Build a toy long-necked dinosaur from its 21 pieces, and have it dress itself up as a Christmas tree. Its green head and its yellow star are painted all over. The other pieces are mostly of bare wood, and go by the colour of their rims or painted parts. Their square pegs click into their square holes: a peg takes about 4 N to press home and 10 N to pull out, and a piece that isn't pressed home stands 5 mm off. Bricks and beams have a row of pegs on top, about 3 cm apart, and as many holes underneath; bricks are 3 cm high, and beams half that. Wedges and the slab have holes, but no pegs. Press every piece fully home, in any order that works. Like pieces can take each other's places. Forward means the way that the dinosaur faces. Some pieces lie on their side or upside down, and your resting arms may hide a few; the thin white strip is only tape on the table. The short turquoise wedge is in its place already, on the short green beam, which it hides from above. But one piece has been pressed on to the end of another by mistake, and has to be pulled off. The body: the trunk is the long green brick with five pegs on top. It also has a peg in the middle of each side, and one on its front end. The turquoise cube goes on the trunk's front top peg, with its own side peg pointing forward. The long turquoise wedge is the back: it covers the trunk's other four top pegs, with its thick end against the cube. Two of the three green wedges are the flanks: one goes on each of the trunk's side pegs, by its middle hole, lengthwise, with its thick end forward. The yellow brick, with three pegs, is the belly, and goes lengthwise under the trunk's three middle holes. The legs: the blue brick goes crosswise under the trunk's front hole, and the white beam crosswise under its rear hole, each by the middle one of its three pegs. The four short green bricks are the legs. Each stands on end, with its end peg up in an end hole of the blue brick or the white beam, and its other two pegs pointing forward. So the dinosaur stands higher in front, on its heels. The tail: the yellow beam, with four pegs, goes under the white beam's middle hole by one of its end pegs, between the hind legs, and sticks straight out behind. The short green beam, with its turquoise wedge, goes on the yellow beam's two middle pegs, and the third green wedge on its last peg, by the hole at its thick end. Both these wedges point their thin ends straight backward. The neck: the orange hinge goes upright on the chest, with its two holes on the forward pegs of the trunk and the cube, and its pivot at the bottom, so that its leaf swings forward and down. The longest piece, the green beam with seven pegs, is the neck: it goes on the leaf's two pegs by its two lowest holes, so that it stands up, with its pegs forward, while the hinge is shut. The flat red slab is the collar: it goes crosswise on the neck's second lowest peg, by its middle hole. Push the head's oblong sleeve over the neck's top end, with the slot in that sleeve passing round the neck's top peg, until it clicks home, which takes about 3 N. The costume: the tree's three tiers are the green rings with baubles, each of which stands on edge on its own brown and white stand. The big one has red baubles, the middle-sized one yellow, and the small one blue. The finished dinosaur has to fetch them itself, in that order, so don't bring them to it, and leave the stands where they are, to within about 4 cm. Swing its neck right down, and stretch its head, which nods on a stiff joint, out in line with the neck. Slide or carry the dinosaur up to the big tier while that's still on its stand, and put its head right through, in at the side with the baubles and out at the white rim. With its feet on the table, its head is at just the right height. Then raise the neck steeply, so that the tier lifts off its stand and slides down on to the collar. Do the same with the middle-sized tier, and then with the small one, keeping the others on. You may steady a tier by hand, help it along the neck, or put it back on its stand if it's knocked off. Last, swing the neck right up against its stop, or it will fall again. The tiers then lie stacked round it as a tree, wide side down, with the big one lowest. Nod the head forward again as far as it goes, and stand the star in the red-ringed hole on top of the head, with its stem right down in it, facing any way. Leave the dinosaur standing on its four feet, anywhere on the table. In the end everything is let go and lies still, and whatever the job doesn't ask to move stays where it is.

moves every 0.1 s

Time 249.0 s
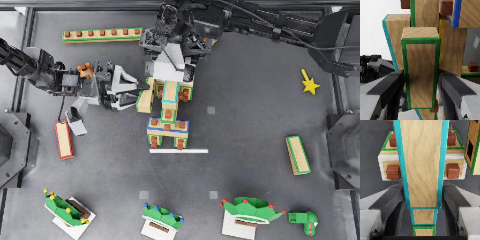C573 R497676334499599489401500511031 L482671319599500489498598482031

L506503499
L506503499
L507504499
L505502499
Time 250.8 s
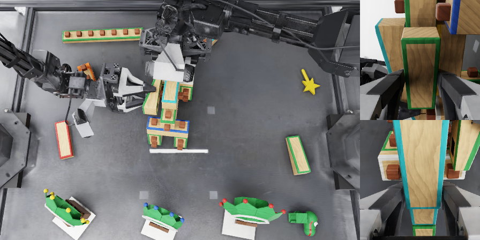C573 R497676334499599489401500511031 L486672318599501489498598482031

R500502499 L503501500
L503500500
L503500499
L502500500
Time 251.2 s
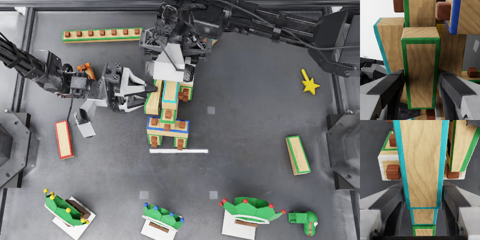C573 R497676334499599489401500511031 L486672318599501490497598482031

R499502499
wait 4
R497500498500501501490 L501500498
R495500496499502502490 L502500497
R494500495499502503490 L504499496
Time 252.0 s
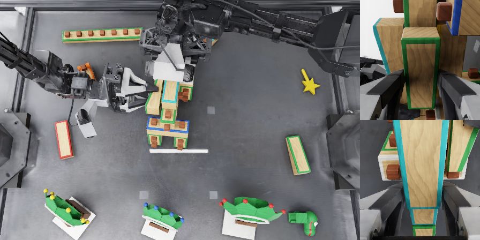C573 R497676334498599489401500511031 L487672318600501490498598482031

R492499494499502503490 L505499496500501500490
R491500492498502503490 L506499494
R490498492498503504490 L507499493501503500490
R487498490498504505490 L507499493501503499490
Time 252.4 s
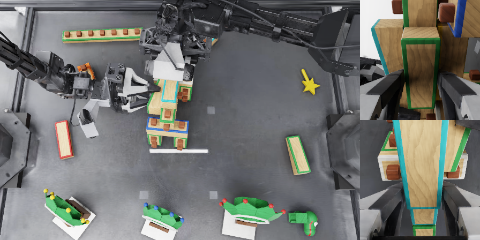C573 R496676334498599488401499512031 L488672318600501490498598482031

R486497489498504505490 L506499492501503499490
R486497488498504505490 L506499492
R487498488498504505490 L505499492501505499490
R486497489498504505490 L505498492501507499490
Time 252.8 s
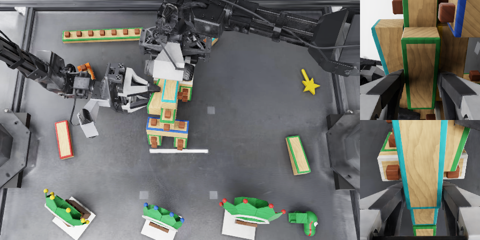C573 R496676334497599488401499512031 L488672318599500489498598481031

R487497489498503505490 L506499492501504497490
R486497489498503505490 L506499492501499496490
R487497489498503505490 L506499492501497499490
R487497489499503505490 L506499492502497503490
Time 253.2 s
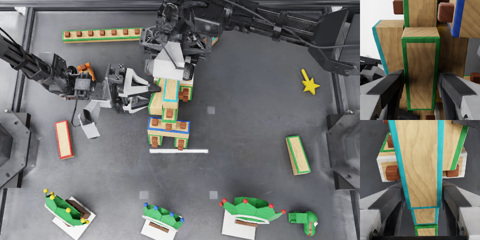C573 R496676335497599487401499513032 L489672318600498491500598480031

R486497488499503505490 L504499492503501505490
R486497488499503505490 L503499493503505506490
R487497488499503504490 L502499494502506502490
R487497488499503504490 L503499494502505497490
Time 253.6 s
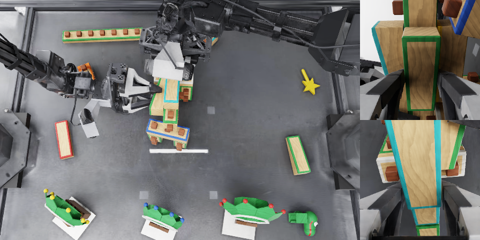C573 R496676334497599487401499513032 L489672318599502489496598481031

R487498489499503504490 L503500494502503497490
R487497489499502504490 L503499494502501498490
R487498489499502504490 L503499495
R487498489499502504490 L503499494
R487498489499502504490 L503499494
R487498489499502504490 L503499494
R487498489499502504490 L503499494
R487498489499502504490 L503499494
R487498489499502504490 L503499494
R487498489499502504490 L503499495
R487498489499502504490 L503499494
R491499492500501503490 L502499497502500500490
R496500495501499501490 L500498501502498500490
